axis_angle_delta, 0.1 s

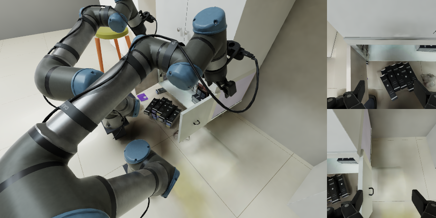R 373 -274 575, 49 0 -87, -1 -100 0, 88. L 371 277 566, 47 3 -88, 3 -100 -2, 87. Camera -76 -530 938, 39 58 -71, 83 -56 0

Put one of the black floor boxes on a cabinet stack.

right position: 0.0 0.7 -0.2
left position: -0.8 0.5 0.3
